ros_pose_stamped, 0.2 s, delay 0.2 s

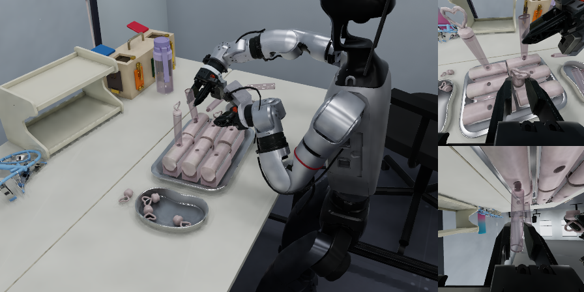R 406 -26 131, 21 81 -55, -95 30 7, 20. L 306 20 125, 86 -18 -47, -21 -98 -2, 21. Camera -73 907 735, 32 -75 -58, -92 -40 0
right_pose: {position: {x: 0.4061, y: -0.0262, z: 0.1313}, orientation: {x: -0.507, y: 0.720, z: 0.304, w: 0.363}}
right_gripper: {position: 0.0199}
left_pose: {position: {x: 0.3064, y: 0.0204, z: 0.1249}, orientation: {x: 0.853, y: -0.097, z: 0.511, w: 0.047}}
left_gripper: {position: 0.0207}

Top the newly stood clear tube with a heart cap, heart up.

right_pose: {position: {x: 0.4075, y: -0.0273, z: 0.1252}, orientation: {x: -0.505, y: 0.722, z: 0.306, w: 0.361}}
right_gripper: {position: 0.0088}
left_pose: {position: {x: 0.3063, y: 0.0181, z: 0.1259}, orientation: {x: 0.853, y: -0.097, z: 0.510, w: 0.051}}
left_gripper: {position: 0.0100}
